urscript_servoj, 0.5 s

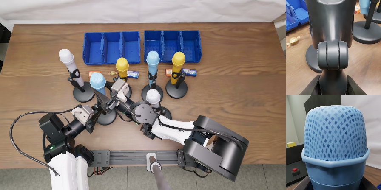R joints 60 100 39 77 4 10, 249 153 289, 55 79 26, 84 -52 -18, 38. L joints 28 34 8 -23 61 46, 202 193 128, 70 -61 -37, -66 -75 -2, 25. Camera 57 -4 791, 30 1 -95, 0 -100 -1
servoj([1.0448, 1.7535, 0.6846, 1.3441, 0.0745, 0.1695]) # right
rq_move(151) # right
servoj([0.4904, 0.5923, 0.1392, -0.4025, 1.0579, 0.8098]) # left
rq_move(187) # left

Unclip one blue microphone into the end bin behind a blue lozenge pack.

servoj([0.9898, 1.4922, 0.8571, 0.9129, 0.0191, 0.1778]) # right
rq_move(255) # right
rq_move(255) # left
